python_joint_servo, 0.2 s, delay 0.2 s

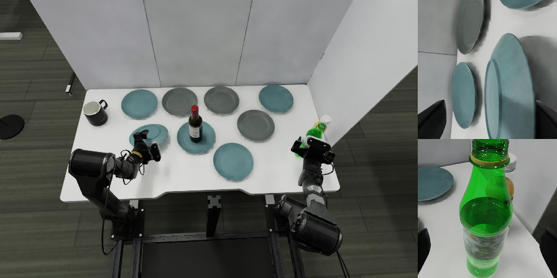R joints -25 56 -9 -1 -18 -3, 245 -426 180, 83 -38 -40, -41 -91 1, 100. L joints -10 93 -12 1 -48 78, 321 247 99, 85 -16 -50, -52 -11 -85, 74. Camera -197 16 1032, 49 -3 -87, -3 -100 2
right.servo_j([-0.442, 0.972, -0.152, -0.019, -0.312, -0.046])
right.gripper.move(0.100)
left.servo_j([-0.173, 1.616, -0.210, 0.017, -0.843, 1.355])
left.gripper.move(0.074)

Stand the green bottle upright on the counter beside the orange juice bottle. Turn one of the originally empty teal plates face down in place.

right.servo_j([-0.387, 0.938, -0.289, 0.018, -0.287, -0.580])
left.servo_j([-0.189, 1.776, -0.212, 0.007, -0.850, 1.289])
left.gripper.move(0.094)
